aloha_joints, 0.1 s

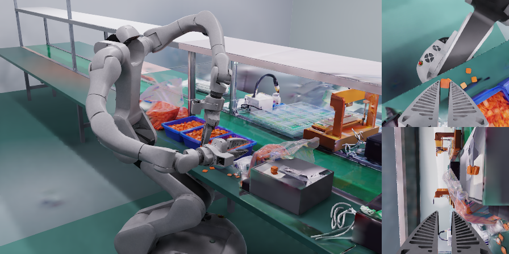R joints -69 -48 -18 -72 123 -57 18, 593 -137 220, 54 84 -7, -2 -6 -100, 31. L joints -33 9 135 -96 -41 -4 -56, 377 -18 149, -21 -3 -98, -46 88 7, 20. Camera 908 -1672 869, -32 88 -34, 94 34 0
[-0.577, 0.165, 2.356, -1.674, -0.717, -0.073, -0.974, 0.17, -1.213, -0.846, -0.321, -1.257, 2.143, -0.998, 0.307, 0.26]

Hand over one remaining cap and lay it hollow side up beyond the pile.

[-0.589, 0.176, 2.325, -1.601, -0.976, 0.173, -1.039, 0.15, -1.460, -0.738, -0.300, -1.272, 2.298, -0.971, 0.436, 0.27]
